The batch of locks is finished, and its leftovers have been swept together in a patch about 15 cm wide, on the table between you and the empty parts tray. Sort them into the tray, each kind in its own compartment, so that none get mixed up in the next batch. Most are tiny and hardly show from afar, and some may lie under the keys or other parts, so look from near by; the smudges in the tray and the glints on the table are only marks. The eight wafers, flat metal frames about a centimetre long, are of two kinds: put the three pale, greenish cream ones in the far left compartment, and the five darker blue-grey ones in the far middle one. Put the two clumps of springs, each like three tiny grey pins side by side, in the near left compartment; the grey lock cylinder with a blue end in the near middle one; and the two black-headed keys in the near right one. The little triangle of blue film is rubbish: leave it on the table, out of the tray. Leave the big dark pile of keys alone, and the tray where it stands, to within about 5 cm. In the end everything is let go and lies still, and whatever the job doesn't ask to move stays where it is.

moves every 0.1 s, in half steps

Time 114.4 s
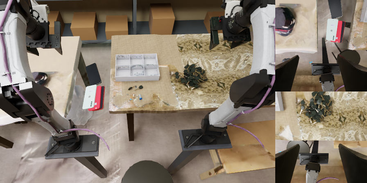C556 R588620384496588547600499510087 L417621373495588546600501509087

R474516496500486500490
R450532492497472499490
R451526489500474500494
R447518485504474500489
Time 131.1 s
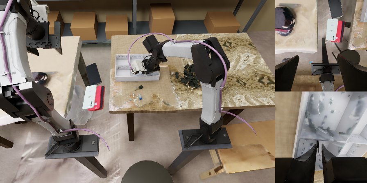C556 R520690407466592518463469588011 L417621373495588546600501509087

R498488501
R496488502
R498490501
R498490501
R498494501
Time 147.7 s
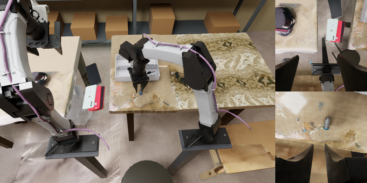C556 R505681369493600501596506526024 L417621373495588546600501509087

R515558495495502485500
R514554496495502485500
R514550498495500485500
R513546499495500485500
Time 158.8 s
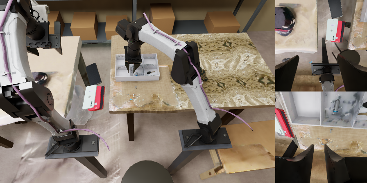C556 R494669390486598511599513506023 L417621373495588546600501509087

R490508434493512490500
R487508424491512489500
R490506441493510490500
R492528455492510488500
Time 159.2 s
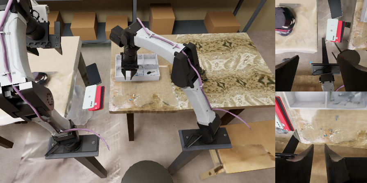C556 R491670379490599507599510503023 L417621373495588546600501509087

R498550466491510486500
R500566467489510485500
R498572472489510485500
R496566473491508486500
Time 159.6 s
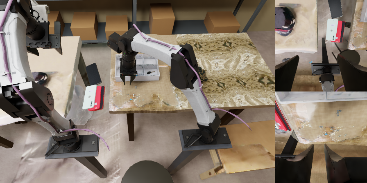C556 R491675375493600503600507500023 L417621373495588546600501509087

R501568482492506488500
R507572490491506486500
R510570493491504486500
R509568496492504488500
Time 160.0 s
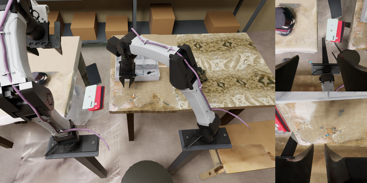C556 R490678374494600503600506499023 L417621373495588546600501509087

R509572496491504486500
R510570493491504486500
R510570493491504486500
R513568494491504486500
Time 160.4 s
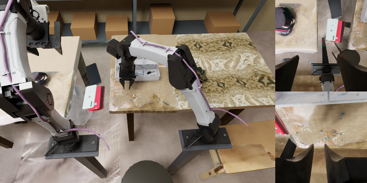C556 R490681374495600502600505498023 L417621373495588546600501509087

R511564495491502486500
R510560493491502486500
R510554493492502488500
R509548496493502490500
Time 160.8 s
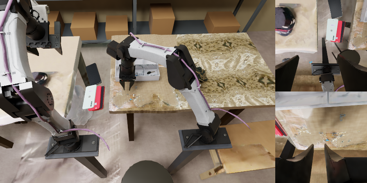C556 R490683373496600501600504498023 L417621373495588546600501509087

R509548496495502489500
R510548493493502490500
R511542495495502489500
R507526497497502493500
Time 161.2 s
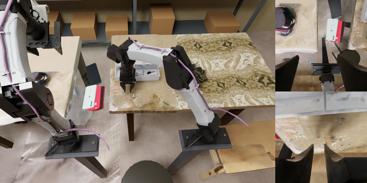C556 R491689373500600498600500498023 L417621373495588546600501509087

R503508501
hold
hold
hold
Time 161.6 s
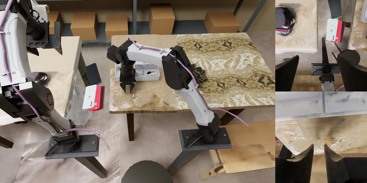C556 R491689373500600498600500497023 L417621373495588546600501509087

R498506501
R498514501
R497518499
R498516496
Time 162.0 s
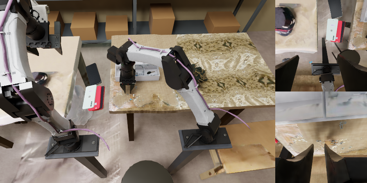C556 R491691373500600499600500497023 L417621373495588546600501509087

R500516496
R501520497
R501522497
R501520497
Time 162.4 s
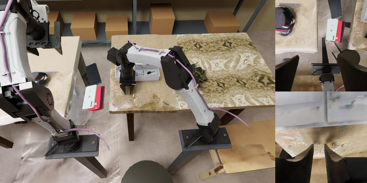C556 R491693373500600499600500497023 L417621373495588546600501509087

R501514497
R501510497
R499506498
R499506498
R499506498
R499506498
R499506498
R499504498
R499504498
R499504498
R499504498
R500504500
R500504500
hold
R499504498
R500504500
R500502500500500500494
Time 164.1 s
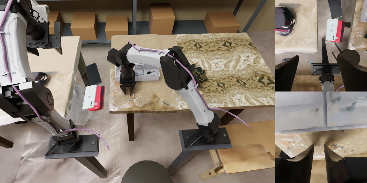C556 R491694373500600499600500497023 L417621373495588546600501509087

R500502500500500500494
R502502499499500498488
R500502500499500498490
R500502500500500500492
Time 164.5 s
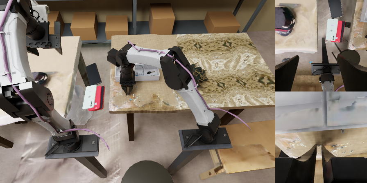C556 R491694373501600499600499497010 L417621373495588546600501509087

R498502501500500500494
R500502500500500500495
R488458508507500510495
R478414515514500520504
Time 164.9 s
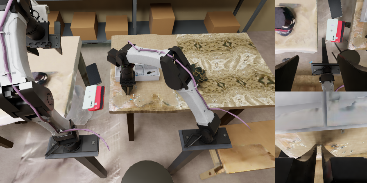C556 R491694373501600499600499497009 L417621373495588546600501509087

R482376517522502525500
R482338519529504530500
R485346520529504529500
R499370545527506525500
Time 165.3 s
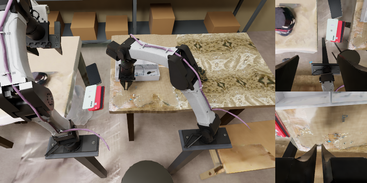C556 R489682374493599508600508497009 L417621373495588546600501509087

R512408569524506520500
R515424581524506520500
R523422602528506522500
R525420607528504522500
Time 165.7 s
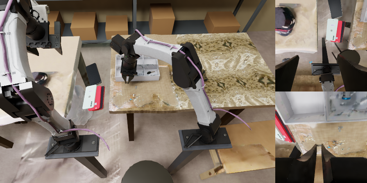C556 R490680384488598515599513494009 L417621373495588546600501509087

R527420602527502521500
R524420601528500522500
R523420602530500522500
R524422599529500520500
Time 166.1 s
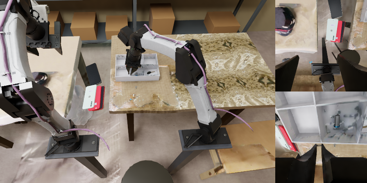C556 R493679397483596523598519494009 L417621373495588546600501509087

R524424601529500520500
R524428601528500518500
R527434598525500517500
R525444598519498513500
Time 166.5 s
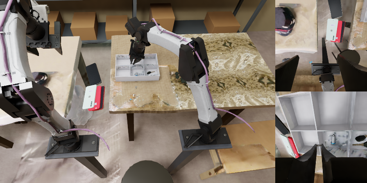C556 R497674413476590536596527494009 L417621373495588546600501509087

R525454597511498510500
R525462592507496506500
R523490573505496506500
R515506557508494507500
